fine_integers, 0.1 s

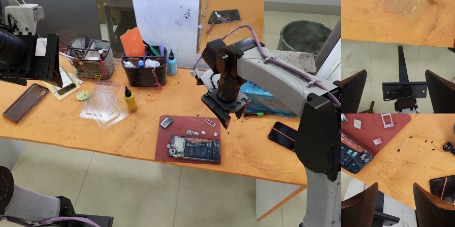R 327 -123 92, 7 0 -100, 68 -73 4, 51. L 271 348 306, 47 -2 -88, -3 -100 1, 87. Camera -76 -2 712, 55 8 -83, 8 -100 -4
32730,-12271,9164,29004,11461,970,5134,27148,34770,30570,30266,-330,7633,8700

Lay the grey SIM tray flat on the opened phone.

34993,-9658,8203,28627,12809,786,4350,27150,34770,30572,30266,-331,7636,8700
